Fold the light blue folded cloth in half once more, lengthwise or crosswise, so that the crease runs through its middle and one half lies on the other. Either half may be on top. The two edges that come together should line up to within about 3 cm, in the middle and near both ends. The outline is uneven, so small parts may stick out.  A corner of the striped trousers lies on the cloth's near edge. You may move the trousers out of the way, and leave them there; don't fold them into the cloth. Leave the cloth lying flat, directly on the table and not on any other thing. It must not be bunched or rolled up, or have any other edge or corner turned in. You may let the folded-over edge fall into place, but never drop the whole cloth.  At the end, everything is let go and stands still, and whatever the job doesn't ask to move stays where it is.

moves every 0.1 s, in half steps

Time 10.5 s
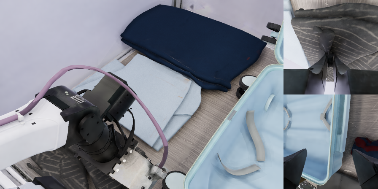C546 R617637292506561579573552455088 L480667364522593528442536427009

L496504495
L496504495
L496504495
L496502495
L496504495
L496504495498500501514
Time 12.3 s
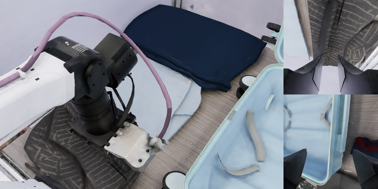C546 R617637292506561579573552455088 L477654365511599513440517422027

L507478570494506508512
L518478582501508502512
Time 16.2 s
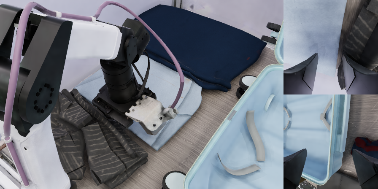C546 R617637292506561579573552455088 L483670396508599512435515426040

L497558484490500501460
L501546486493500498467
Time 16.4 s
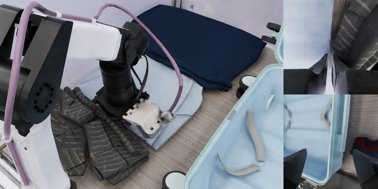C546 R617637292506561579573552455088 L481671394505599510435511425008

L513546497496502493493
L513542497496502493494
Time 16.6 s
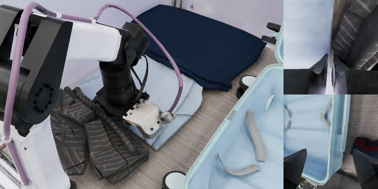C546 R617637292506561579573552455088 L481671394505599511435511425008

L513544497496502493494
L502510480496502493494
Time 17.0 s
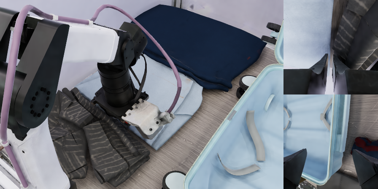C546 R617637292506561579573552455088 L481670394507599513435514426007

L477414446487500500494
L491392455481500506494
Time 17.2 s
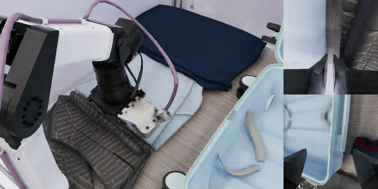C546 R617637292506561579573552455088 L480665392507599511435513425007

L503372476480500507494
L522378505478500511494
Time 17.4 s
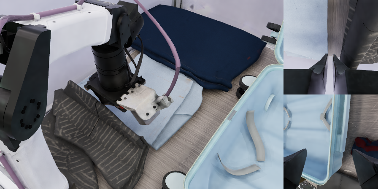C546 R617637292506561579573552455088 L480655393506599508434510425007

L538398520478500514494
L547434528475498516494
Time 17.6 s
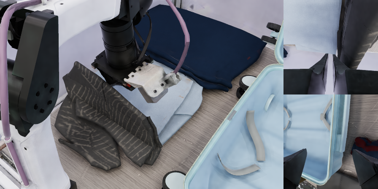C546 R617637292506561579573552455088 L485648399505600506433508426007

L546454526476496518494
L530464514480494517494
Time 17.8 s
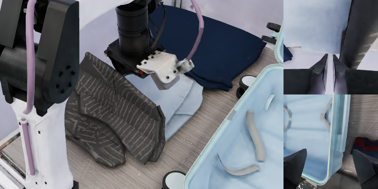C546 R617637292506561579573552455088 L490647403502600501432502427007

L531476518485494516494
L534486524486494515494
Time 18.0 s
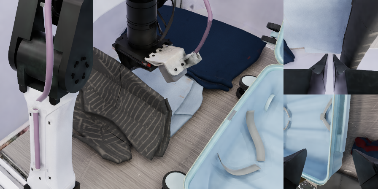C546 R617637292506561579573552455088 L493647406500600497432498426007

L534490524488494513494
L535508528491496511494
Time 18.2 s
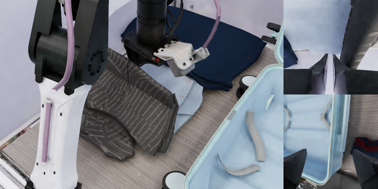C546 R617637292506561579573552455088 L497649410498600494433494426007

L534518524493496511494
L530516519495496510494
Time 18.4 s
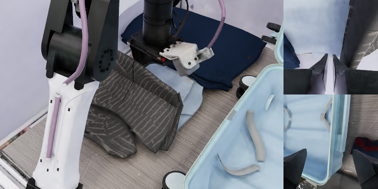C546 R617637292506561579573552455088 L499652414496600492433492426007

L537520528497496508494
L537516531498496507494
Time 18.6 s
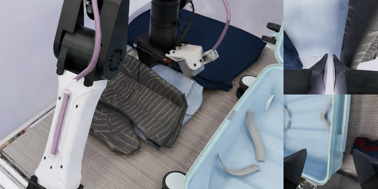C546 R617637292506561579573552455088 L502656417496600492433491426007

L537512531498496507494
L522500513498496507494
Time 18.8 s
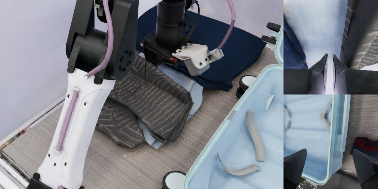C546 R617637292506561579573552455088 L506659421496600492433491426007

L517494504498496507494
L513488500500496506494
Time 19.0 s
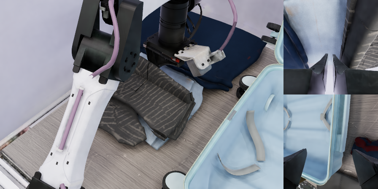C546 R617637292506561579573552455088 L507661423495599491433490426007

L517488504
L517492504
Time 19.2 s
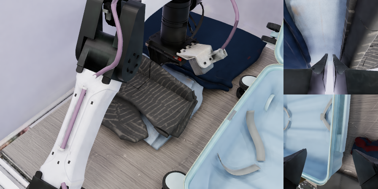C546 R617637292506561579573552455088 L508662424495600492433491426007

L516492500
L513488497
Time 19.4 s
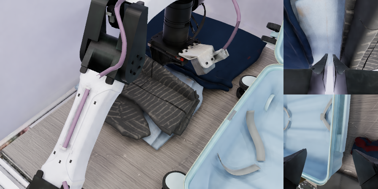C546 R617637292506561579573552455088 L509663426495600492434491426007

L512488495
L510490494500498503494
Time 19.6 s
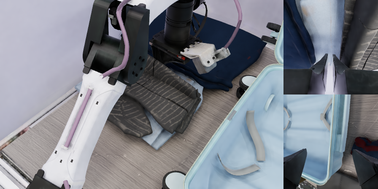C546 R617637292506561579573552455088 L510663427495600493434491426007

L511494491
L509492489
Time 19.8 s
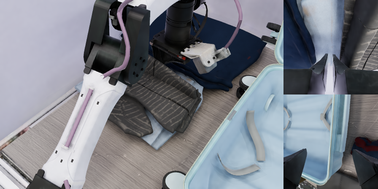C546 R617637292506561579573552455088 L510663427495600493434491426007

L509492489
L509490489
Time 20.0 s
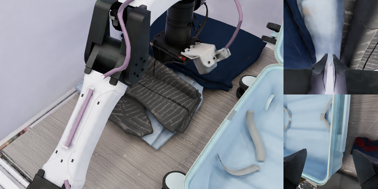C546 R617637292506561579573552455088 L510663427495600493434491426007

L508488488
L508488488
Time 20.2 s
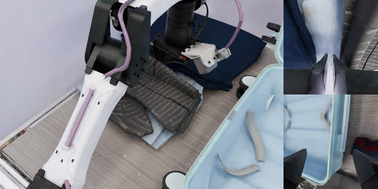C546 R617637292506561579573552455088 L510663427495600493434491426007

L508490488
L504490489
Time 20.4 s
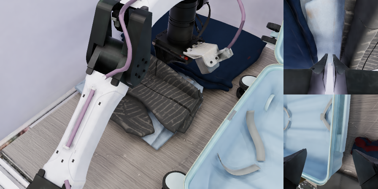C546 R617637292506561579573552455088 L512663427495600493433492426007

L499494490
L494494492
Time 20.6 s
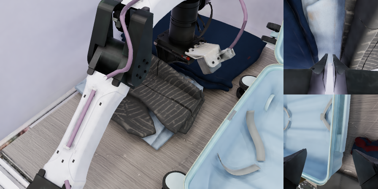C546 R617637292506561579573552455088 L512662427495600493433492426007

L492496494
L492498494
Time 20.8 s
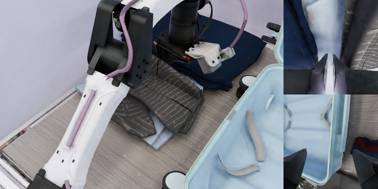C546 R617637292506561579573552455088 L512662427495600493434491425007

L493500495
L495500497
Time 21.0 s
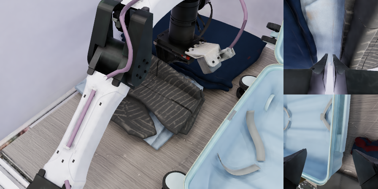C546 R617637292506561579573552455088 L512662426494600493434491425007

L496500498
hold
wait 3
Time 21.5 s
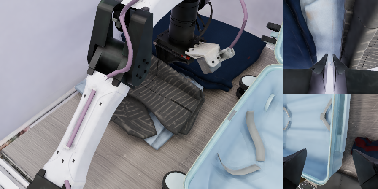C546 R617637292506561579573552455088 L512662426494600493434491425007

L480486483505500496494
L461470470509500492494
